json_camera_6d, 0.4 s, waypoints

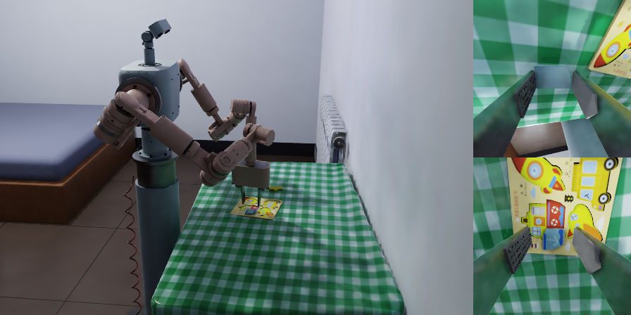R 59 175 1907, 4 84 54, 96 12 -25, 57. L 36 100 2123, -10 98 18, -6 18 -98, 48. Camera 869, 0 -94 -34
{"right": {"position": [0.059, 0.175, 1.907], "rotation": [0.276, -0.528, 0.803, 0.960, 0.118, -0.252], "gripper": 0.057}, "left": {"position": [0.036, 0.100, 2.123], "rotation": [0.993, 0.112, -0.041, -0.060, 0.175, -0.983], "gripper": 0.048}}

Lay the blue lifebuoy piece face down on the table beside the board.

{"right": {"position": [0.058, 0.183, 1.903], "rotation": [0.288, -0.428, 0.857, 0.957, 0.108, -0.268], "gripper": 0.057}, "left": {"position": [0.031, 0.106, 2.131], "rotation": [0.995, 0.064, -0.080, -0.095, 0.270, -0.958], "gripper": 0.043}}
